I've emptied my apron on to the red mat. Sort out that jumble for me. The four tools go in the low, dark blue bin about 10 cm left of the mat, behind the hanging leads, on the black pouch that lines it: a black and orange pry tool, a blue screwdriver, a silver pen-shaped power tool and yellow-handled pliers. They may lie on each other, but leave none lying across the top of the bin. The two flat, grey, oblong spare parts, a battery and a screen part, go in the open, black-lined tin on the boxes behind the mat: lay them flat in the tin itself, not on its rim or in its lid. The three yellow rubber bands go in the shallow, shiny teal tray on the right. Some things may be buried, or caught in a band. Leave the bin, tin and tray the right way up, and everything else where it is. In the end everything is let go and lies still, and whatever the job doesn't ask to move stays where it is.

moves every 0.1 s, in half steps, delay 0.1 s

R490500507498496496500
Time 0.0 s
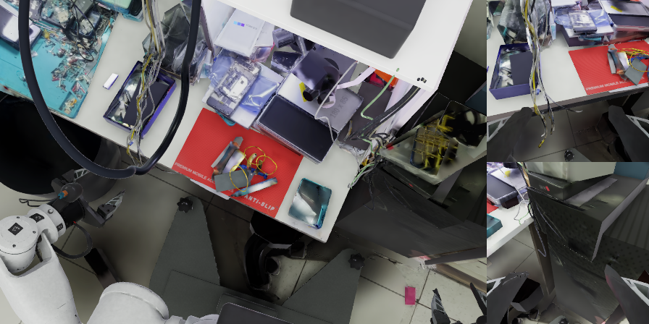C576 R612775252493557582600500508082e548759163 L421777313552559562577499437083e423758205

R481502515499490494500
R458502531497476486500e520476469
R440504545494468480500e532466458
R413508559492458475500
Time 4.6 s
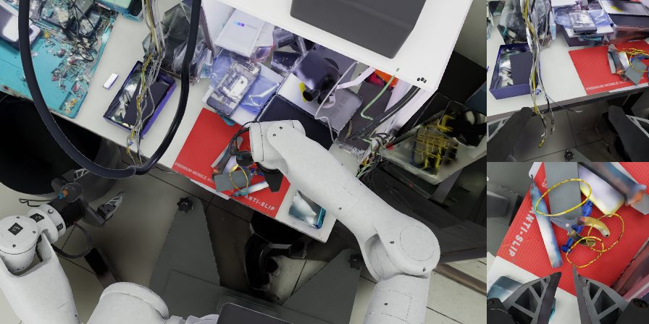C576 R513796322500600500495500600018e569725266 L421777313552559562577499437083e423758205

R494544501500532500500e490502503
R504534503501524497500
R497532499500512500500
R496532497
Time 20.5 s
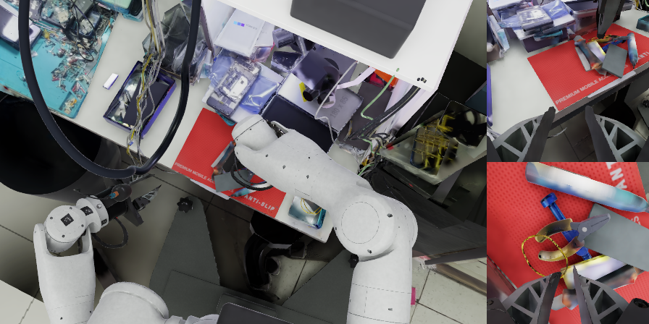C576 R499806332490599514418500443019e551697276 L444795316564556553557511419036e419756204

R500508500500498500481
R500502500500498500481
R499500498500500500494
hold
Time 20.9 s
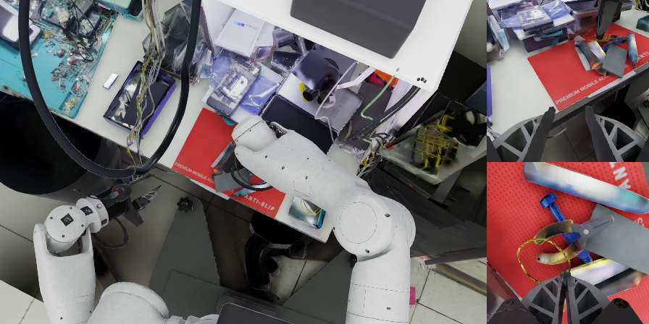C576 R499807332490599514419500442000e551698276 L444795316564556553557511419036e419756204

hold
hold
R499490498
R500478496
R499458494
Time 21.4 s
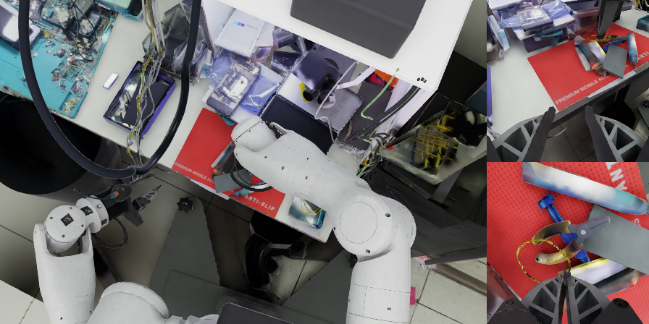C576 R498806332490599514419500442000e551697276 L444795316564556553557511419036e419756204

R496446488e509448495
R495454491e502454495
R502468495
R502486495
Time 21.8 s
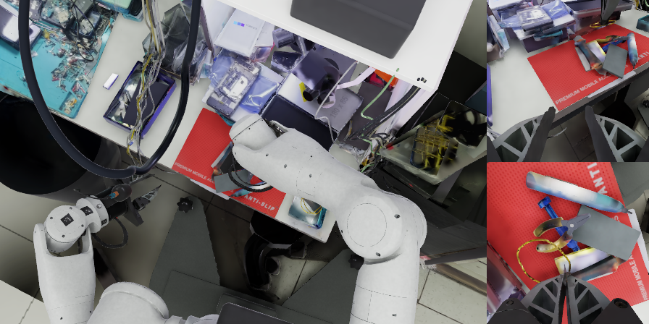C576 R497797330490599514419500442000e552689275 L444795316564556553557511419036e419756204

R500494500
hold
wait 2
R508500494501500497500
R518500486502500495500
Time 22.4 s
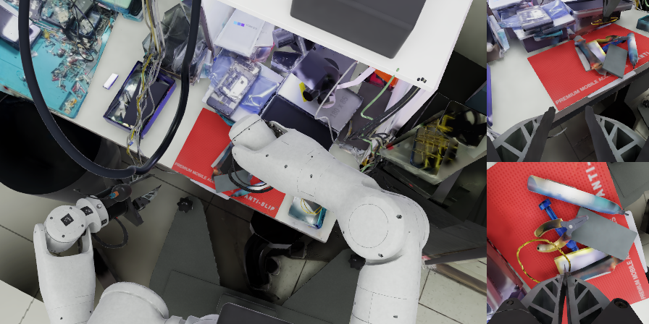C576 R498796329491599514419501442000e553688274 L444795316564556553557511419036e419756204

R540504468503498489500
R560506455504496482500
R579506436503494476500
R590506426504494473500
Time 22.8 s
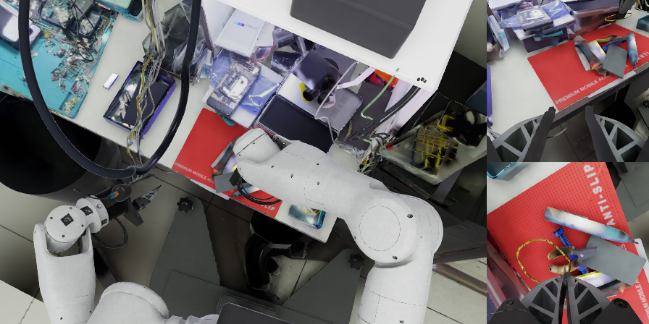C576 R507797322500599517420511441000e556683273 L444795316564556553557511419036e419756204

R594508422503494471500
R593508422505492470500
R577510435505494475500
R562514445503496480500e519504497
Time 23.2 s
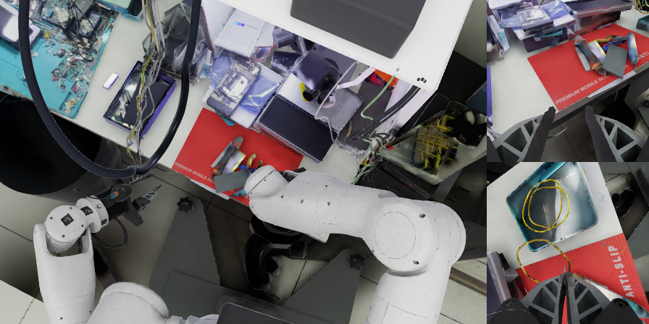C576 R524798309518596522426527439000e560676270 L444795316564556553557511419036e419756204

R545526465501498488500e525522500
R527540475
R520538487
R516530492
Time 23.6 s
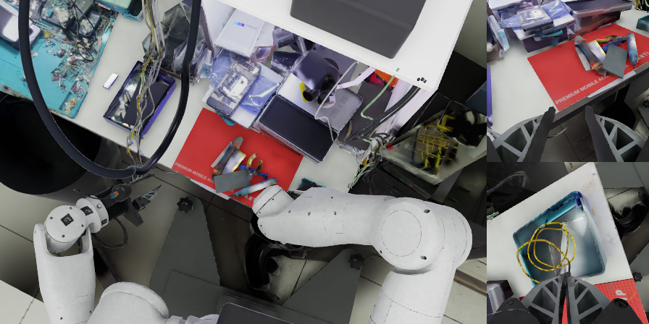C576 R533802302526594524430535438000e563679270 L444795316564556553557511419036e419756204

R507516496498500501519
R504506498498500501519
R503502501500500500512
hold
